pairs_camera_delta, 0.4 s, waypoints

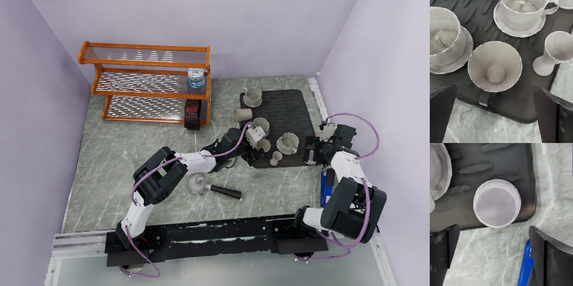R 408 58 982, 5 -9 100, 99 11 -4, 81. L 169 17 992, 81 -22 54, 48 78 -40, 87. Camera 957, 0 -45 -89

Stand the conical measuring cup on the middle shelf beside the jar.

R: position x=+4 y=-1 z=+33 rotation rx=+2.1 ry=+0.5 rz=-0.3 grip=-1 | L: position x=+33 y=-3 z=+29 rotation rx=+0.3 ry=+0.4 rz=+0.0 grip=+1
